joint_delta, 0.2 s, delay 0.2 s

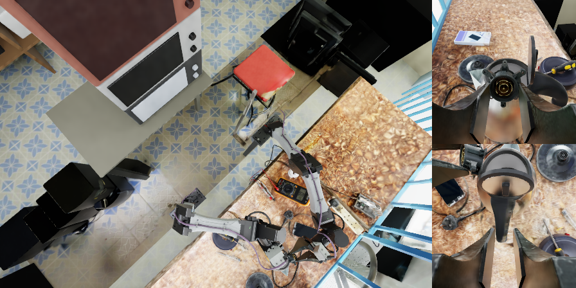R joints 38 92 87 -41 34 34, 375 -127 244, 80 -9 -59, -15 -99 -5, 23. L joints -25 144 128 15 72 0, 489 -80 232, -11 -99 -1, -99 11 3, 36. Camera 22 -125 1271, -13 13 -98, 68 73 0

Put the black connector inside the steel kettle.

R500500500500500500501 L477546582468466500464
